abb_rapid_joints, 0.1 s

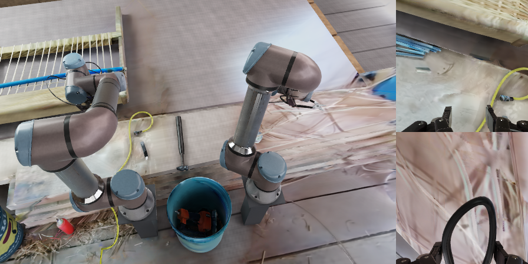R joints 57 -68 122 -154 -118 76, 447 -562 133, -14 -48 -86, 94 -34 4, 71. L joints 93 -92 120 -118 -90 163, 423 435 250, 0 0 -100, 36 -93 0, 49. Camera -491 78 1363, 55 -7 -83, -13 -99 0
T_ROB_R: MoveAbsJ [57.2,-68.1,121.8,-153.8,-118.0,75.5], vmax, fine, tool0;
T_ROB_R: g_MoveTo 70.9;
T_ROB_L: MoveAbsJ [93.1,-92.4,119.8,-117.7,-90.2,162.7], vmax, fine, tool0;
T_ROB_L: g_MoveTo 49.4;

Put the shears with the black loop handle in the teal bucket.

T_ROB_R: MoveAbsJ [57.4,-68.2,122.0,-154.3,-118.3,75.3], vmax, fine, tool0;
T_ROB_R: g_MoveTo 31.0;
T_ROB_L: g_MoveTo 50.2;
